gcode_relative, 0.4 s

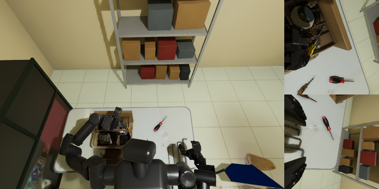R 267 -335 189, 79 20 -58, 25 -97 1, 82. L 410 161 192, 32 -28 -91, -43 -90 12, 15. Camera -112 -24 1392, 57 2 -82, 0 -100 -2

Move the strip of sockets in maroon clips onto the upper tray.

T2 G91 G1 X22.6 Y-3.2 Z1.9 A0.2 B0.1 C1.3 S0.0
